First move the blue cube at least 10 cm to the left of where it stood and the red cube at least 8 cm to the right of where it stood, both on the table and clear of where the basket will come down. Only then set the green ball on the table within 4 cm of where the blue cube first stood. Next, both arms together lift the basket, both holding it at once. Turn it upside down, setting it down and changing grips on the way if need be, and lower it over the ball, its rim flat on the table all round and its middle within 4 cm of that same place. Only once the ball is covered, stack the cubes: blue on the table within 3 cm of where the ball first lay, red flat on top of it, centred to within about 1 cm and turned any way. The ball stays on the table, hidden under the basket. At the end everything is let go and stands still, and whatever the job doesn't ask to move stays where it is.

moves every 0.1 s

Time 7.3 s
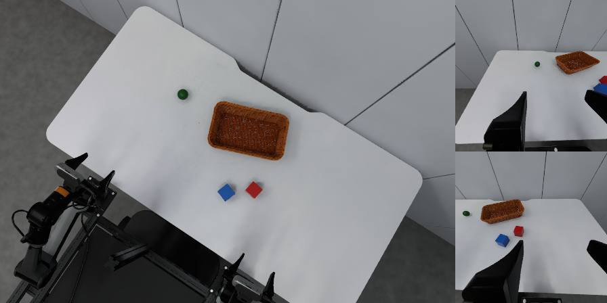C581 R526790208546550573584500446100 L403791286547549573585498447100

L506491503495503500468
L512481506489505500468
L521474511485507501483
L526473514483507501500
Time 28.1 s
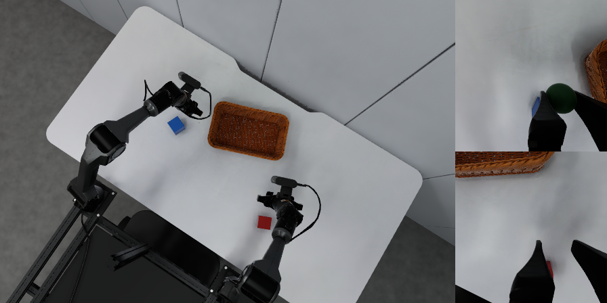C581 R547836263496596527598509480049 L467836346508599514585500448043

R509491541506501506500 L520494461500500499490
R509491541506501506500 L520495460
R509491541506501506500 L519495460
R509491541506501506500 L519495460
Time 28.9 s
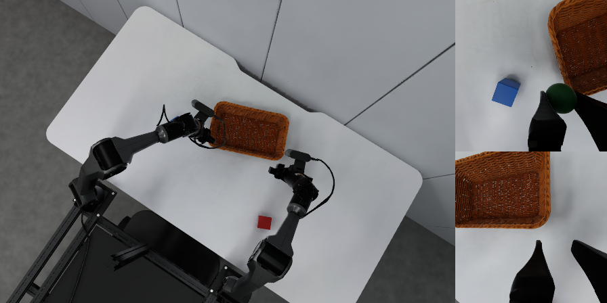C581 R555835287488592537596521479049 L478836322508599514586501448043

R505491529504501505500 L518495460500500498490
R504491527504501505500 L517495460
R503492525504501505500 L517495460
R502492524504500504500 L517496460
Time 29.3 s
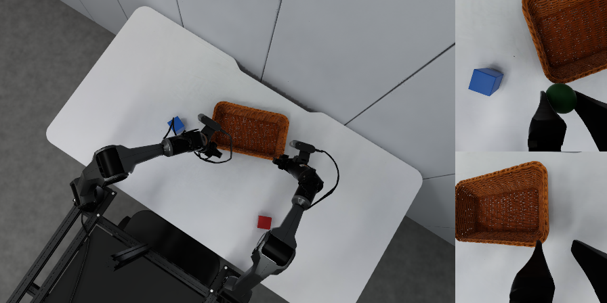C581 R558834297485590541594525479049 L485836308509599514586499448043

R500495522503500504500 L517496459
R499497520503500504500 L516496459
R497501518502500503500 L516496460
R495503516502500503500 L515498460
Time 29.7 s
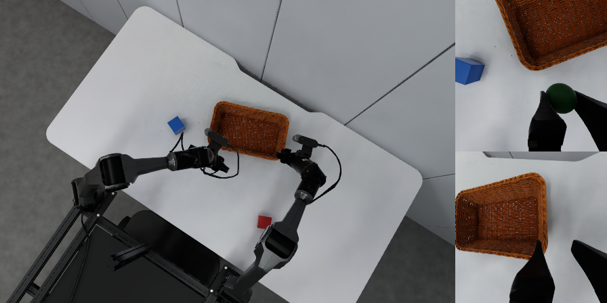C581 R560836302484589543594528478049 L491834297512598515585498448043

R494503513 L514499460
R492503512 L514499460499500502490
R492499510 L514499460
R494495508 L514499460
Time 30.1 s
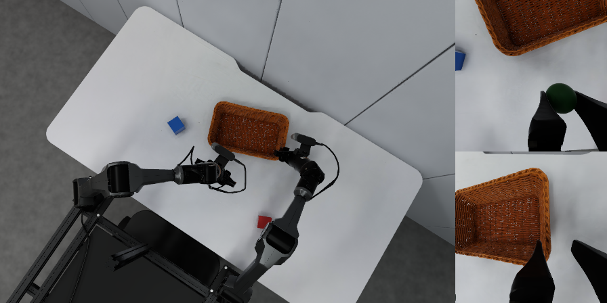C581 R558840304482589542593529478049 L497834283511598514585498448043

R496492507 L513499462
R497491506 L511500464
R496492506 L510502468
R496493505 L509505470
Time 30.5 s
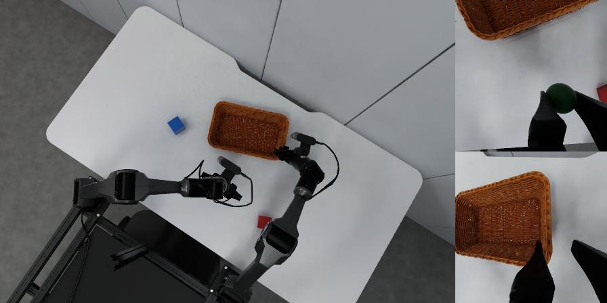C581 R558839305482588543593530478049 L502835273511598514585498448043

R497495503 L507510476
R499496501 L504515482
R499498499 L501518489
L500520494
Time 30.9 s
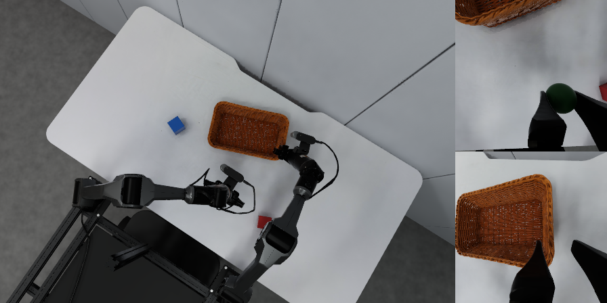C581 R558838306482588544593530478049 L504840267509599514586499448043

L501519497
L500519497
L499514497
L499511497
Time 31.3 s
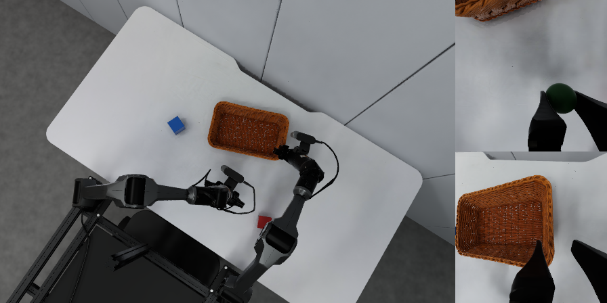C581 R558838306482588544593530478049 L504846267509598515586499449043

L499510497
L499510497
L498508498
L498508497
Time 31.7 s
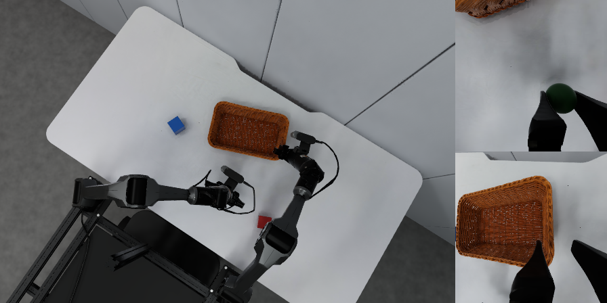C581 R558838306482588544593530478049 L504848267510598515586499448043

L498509498
L498510498
L498507498
L498504498
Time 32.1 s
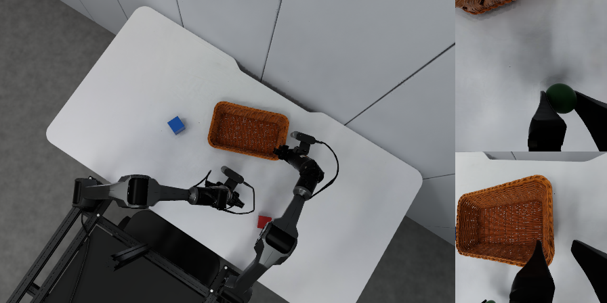C581 R558838306482588544593530478049 L504850267510598515586499448043

L498502498
L498502498
L498502498
L498501498
L499501498
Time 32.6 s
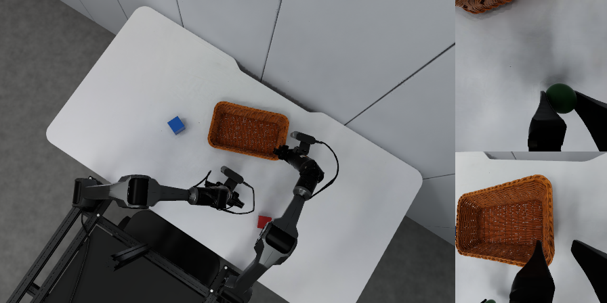C581 R558838306482588544593530478049 L504851267509598515586500448043

L499500498
hold
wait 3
L500507499
L500514499
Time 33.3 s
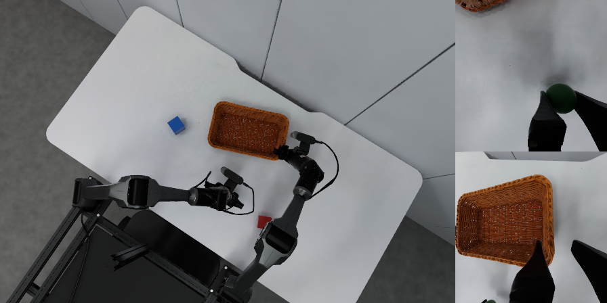C581 R558838306482588544593530479049 L504851266509598515585500448043

L500517499
L500516498
L500510499
L501504499
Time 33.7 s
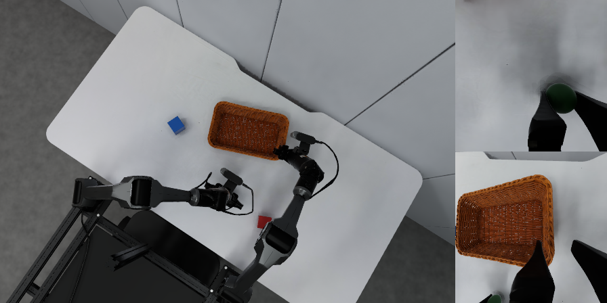C581 R558838306482588544593530479049 L503856266509598515586500448043

L501501500499500499519
L501501500499500499519
L501501500499500499515
hold
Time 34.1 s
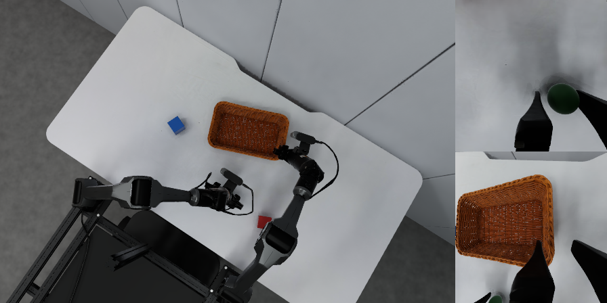C581 R558838306482588544593530479049 L504856266510598515585499448060

hold
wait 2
L498487499
L497475497
L493462502500498499500
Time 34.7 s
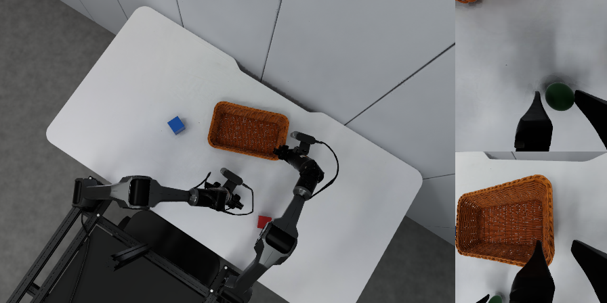C581 R558838306482588544593530479049 L504853266511598515586498448060

L489454507501497498500
L486463519501496496500
L485476531502494495500
L485486539502492494488
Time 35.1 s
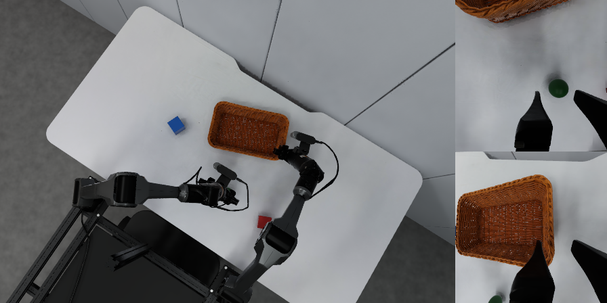C581 R558838306482588544593530479049 L499842271514598516588495452058

L488489543503491492488
L490488542503492491494
L491487542503492490500
L491486542504492490500
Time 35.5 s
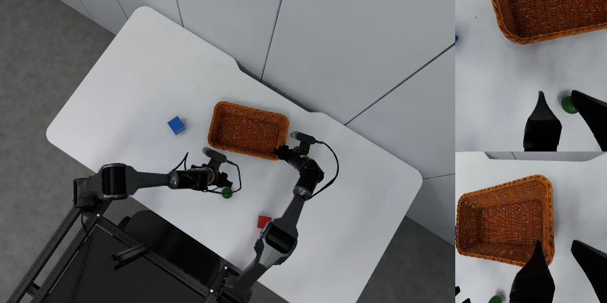C581 R558838306482588544593530479049 L494840285520596520591489461049

L490487541504492490500
L490487541504492490500
L490487541503493490500
L491487539503493491500
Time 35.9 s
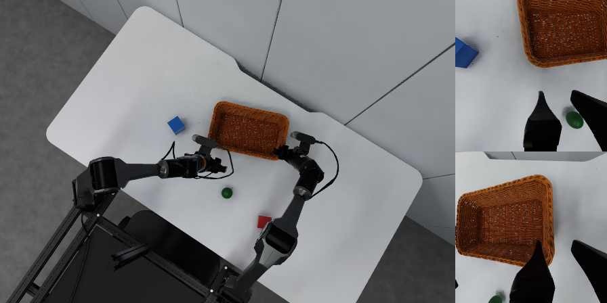C581 R558838306482588544593530479049 L490837298527593525593481468049

L491487538503493492500
L492488534503494492500
L492488532503495492500
L493489529503495493500
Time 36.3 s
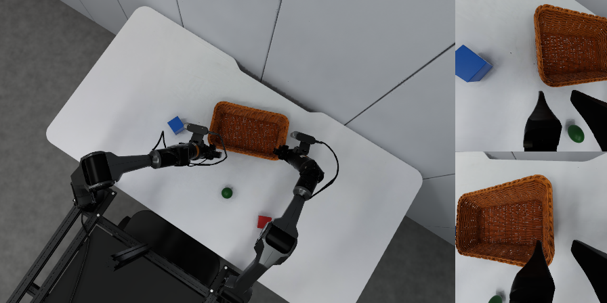C581 R558838306482588544593530479049 L486834309532590529593475475049

L494489527503495493500
L495491525502496494500
L495491524502496494500
L497494522502497495500
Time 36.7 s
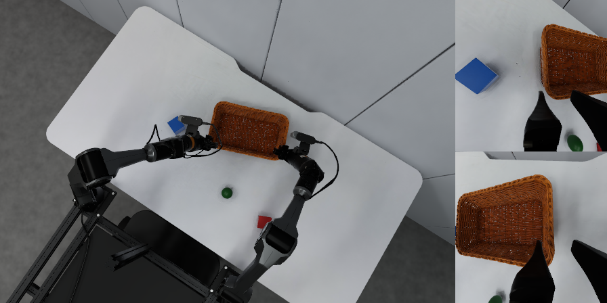C581 R558838306482588544593530479049 L484833316535588532593471479049

L499497519502497496500
L501497514502499497500
L502501511
L503504509
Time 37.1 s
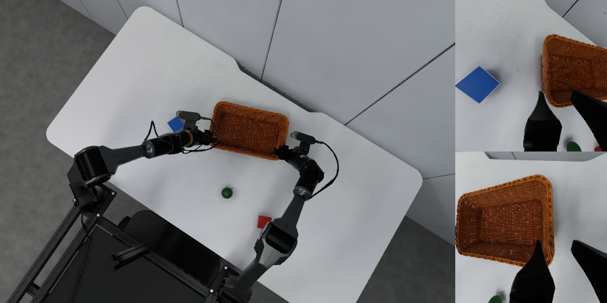C581 R558838306482588544593530479049 L484832321537586534593467481049

L503506508501500499500
L503504506
L505504506
L505505506
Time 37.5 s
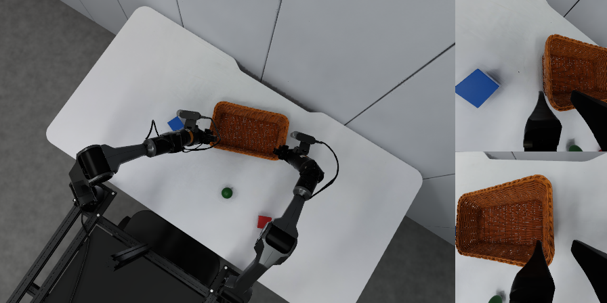C581 R558838306482588544593530479049 L484834322537586534593467481049

L506506507
L505503506
L505500505
L504498504
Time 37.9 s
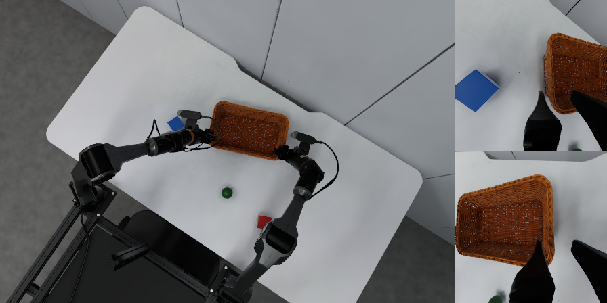C581 R558838306482588544593530479049 L484836323537586534593468481049

L504498503
L504498503
L504498503
L503498503
L502499502
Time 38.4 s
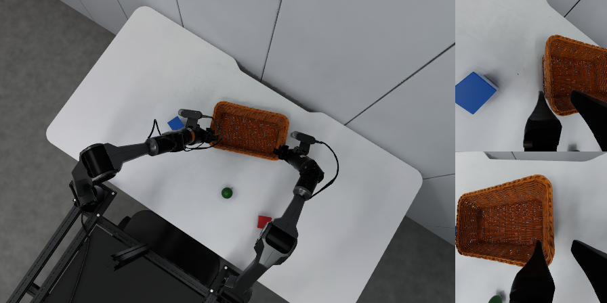C581 R558838306482588544593530479049 L485836324538586535592467481049

hold
hold
hold
R498506507501499499500 L504508504
R496512514 L508517508
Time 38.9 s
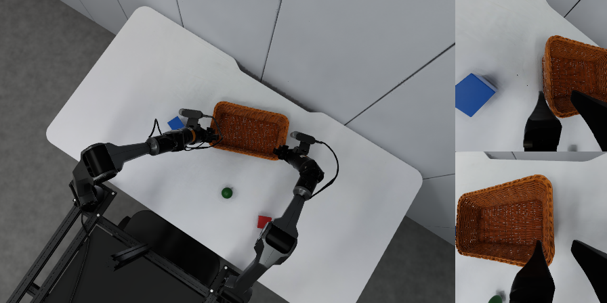C581 R557838306481588544593530479049 L486837324538586535592467481049

R494521519 L512526512
R493527524502500499500 L514530513
R496526522 L513527512
R498522519 L512523510
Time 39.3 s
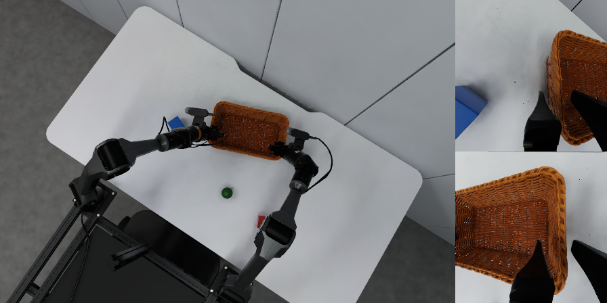C581 R554846311481588543593530480049 L490847328538586535593467481049

R500513513502501499460 L507513506501499499460
R502506509502501499460 L504505503501499499460
R502502507502501499467 L501500501500500499467
R503501507502501498486 L500499500500500500486
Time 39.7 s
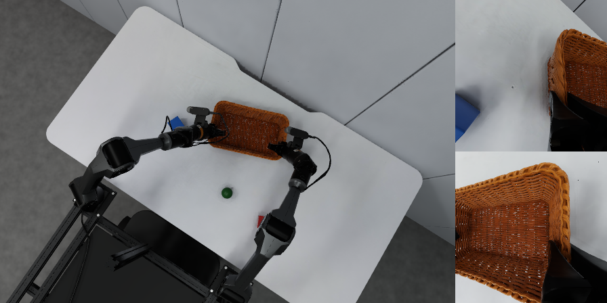C581 R554848312480588544593531480013 L492849330539585536592465482013

R502501506501501498489 L499501499500501501488
R502501506501500498489 L498500499500501502488
R502501506501501498489 L499500499500501501488
R502490504 L499490498
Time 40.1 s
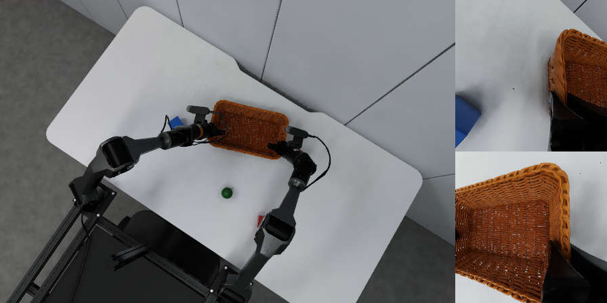C581 R554849313480588544593531480013 L491849331539585535592465482013

R503480503 L499480497
R502464503 L499464497
R503449502 L501450497
R504450502502501498490 L502451498
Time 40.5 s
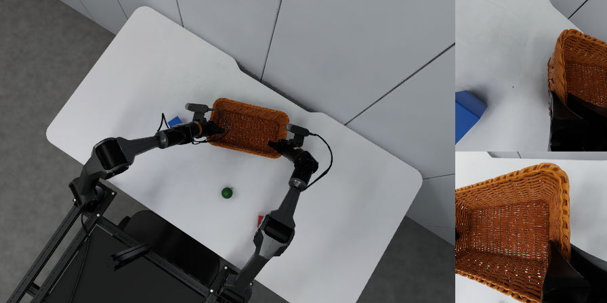C581 R553840313480588543593532480013 L491840331538586535592466483013

R504458502502501498490 L502459497
R504474502 L501476496
R504485501 L501487495
R504490501 L501492496
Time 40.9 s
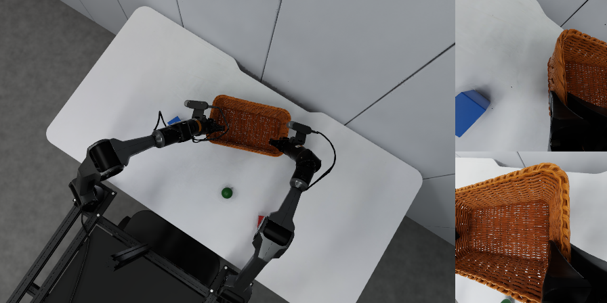C581 R553834313479588544593532480013 L491834331538586535592466483013

R504491501502501497490 L501493496
R504491501502501497490 L502493496
R504491501 L502493496
R504493502 L502494496
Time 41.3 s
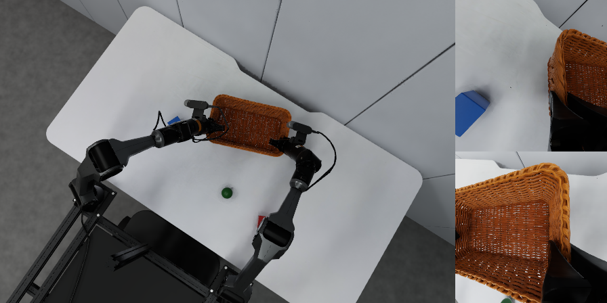C581 R553832313480588544593531480013 L491833331539585535592465482013

R503497502 L501497496
R503499502 L501499496
R503500502 L501499497
R503500502 L501500497
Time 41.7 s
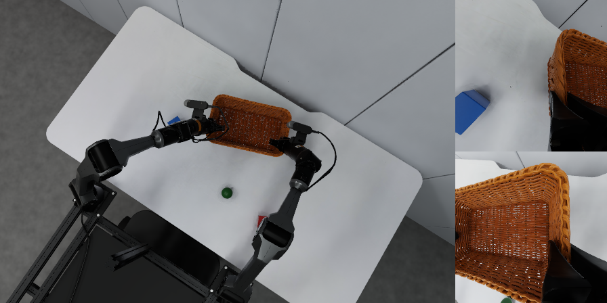C581 R553832313481588544593531480013 L491832331538585535592466483013

R502500502 L501499498
R502500502 L501499498
R503500502 L501499498
R503499501 L501499498
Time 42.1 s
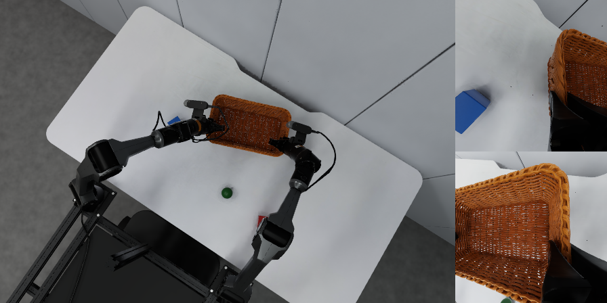C581 R553832313481588544593530480013 L491832331538585535592466483013

R503499501 L501499499
R503499501 L501500499
R502499501
R502499501
R502500501 L500500499501500501538
R502500501 L500501499501500501538
L500500501500499499528
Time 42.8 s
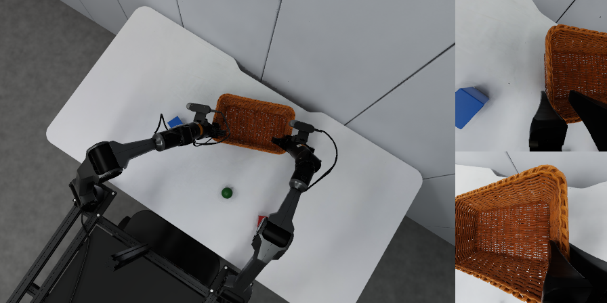C581 R557831315488587548595525479012 L492832327538586534592469478042

R489502493496498506490 L497500510499495498508
R487503492495497507490 L496502512499495498500
R488503493496497506490 L497502510499495498500
R491502494497498505490 L498502507499497499500
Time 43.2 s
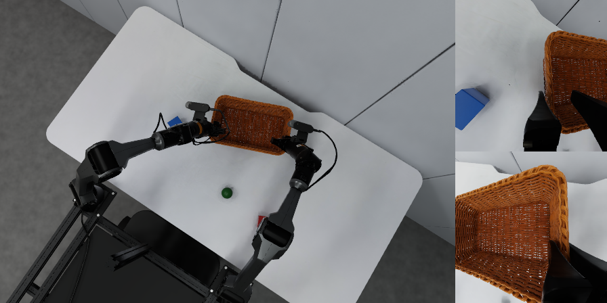C581 R556831314485587546594527480012 L492831329538586535592467479049

R494502496498499503490 L494492499
R497501498 L490482492
L489472483499501498500
L490467477499503496500
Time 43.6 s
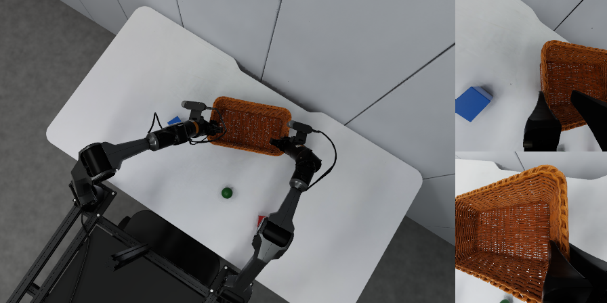C581 R554832314482588545594529480012 L490826329539584536592465480049

L493474477499503497500
L500478472498506494500
L505479467498508491500
L508477464499510488540
